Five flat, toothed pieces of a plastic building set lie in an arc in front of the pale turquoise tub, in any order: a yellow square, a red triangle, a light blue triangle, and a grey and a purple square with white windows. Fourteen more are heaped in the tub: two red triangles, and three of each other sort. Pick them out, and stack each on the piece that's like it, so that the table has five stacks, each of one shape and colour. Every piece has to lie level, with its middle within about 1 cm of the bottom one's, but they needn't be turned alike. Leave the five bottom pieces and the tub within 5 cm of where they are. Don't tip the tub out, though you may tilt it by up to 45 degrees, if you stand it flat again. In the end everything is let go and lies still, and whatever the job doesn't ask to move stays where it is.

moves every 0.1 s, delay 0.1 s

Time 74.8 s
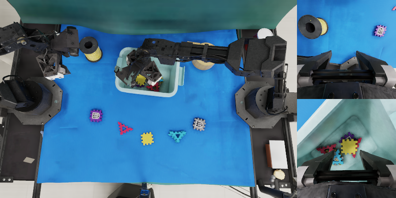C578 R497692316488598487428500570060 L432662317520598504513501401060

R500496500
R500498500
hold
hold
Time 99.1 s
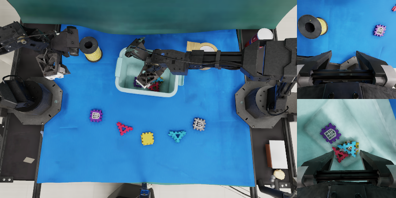C578 R508692318497599511568494573060 L432661317520598503513500401060

hold
hold
R499505501499499501500
R499509501
R500515502
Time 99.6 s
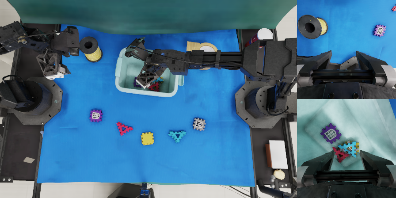C578 R508691318496599510568495574060 L432661317520598503513500401060

R502520501499498499500
R504521502
R505520502
R506516502
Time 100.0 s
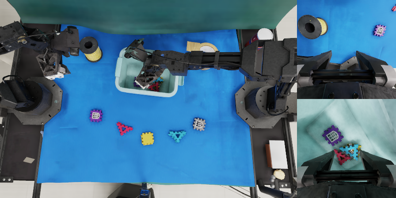C578 R506694318493599510566497575060 L432661318520598503513500401060

R506514502
R505513501
R506513502
R506512502
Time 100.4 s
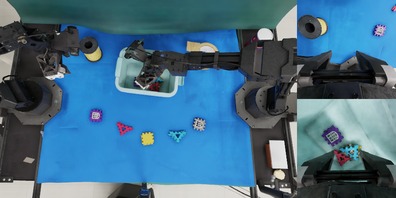C578 R507695318494599510566497575060 L432661318520598503513500401060

R504509502
R503506502
R501502500
hold
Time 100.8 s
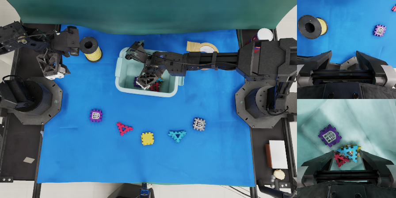C578 R508697318496599510566496575060 L432661317520598503513500401060

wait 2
R500504501
R501507501
R501508501
R500507501
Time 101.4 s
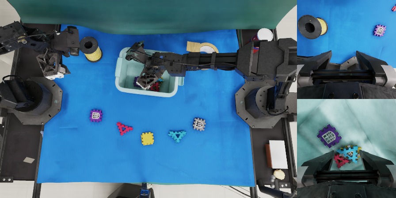C578 R508699318496599509566496575060 L432661317520598503513500401060

R500503501
hold
hold
hold
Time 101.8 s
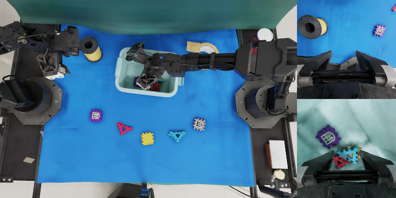C578 R508700318496599509566496575060 L432661317520598503513500401060

R500500501500501500494
R500500501500501500494
R500500501500500500488
R499499500500500501488
R500500500500500500488
